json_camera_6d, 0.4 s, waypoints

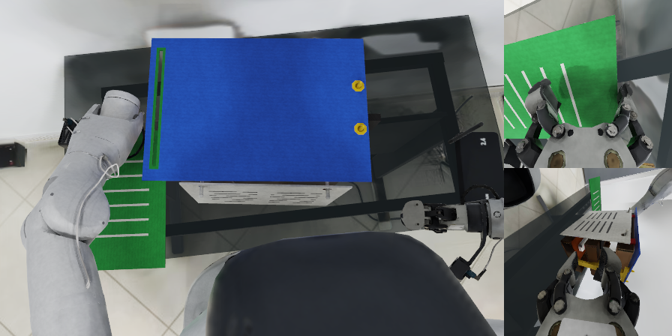R 325 107 827, -92 6 39, -39 -32 -86, 39. L -387 -51 1080, -39 24 89, 12 -94 31, 110. Camera 1056, 0 -20 -98
{"right": {"position": [0.325, 0.107, 0.827], "rotation": [-0.071, 0.945, -0.319, -0.387, -0.321, -0.865], "gripper": 0.039}, "left": {"position": [-0.387, -0.051, 1.080], "rotation": [-0.915, -0.224, -0.337, 0.117, -0.944, 0.309], "gripper": 0.110}}

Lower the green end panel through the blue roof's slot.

{"right": {"position": [0.325, 0.107, 0.827], "rotation": [-0.071, 0.945, -0.318, -0.387, -0.320, -0.865], "gripper": 0.040}, "left": {"position": [-0.382, -0.026, 1.078], "rotation": [-0.920, -0.220, -0.324, 0.115, -0.943, 0.314], "gripper": 0.110}}
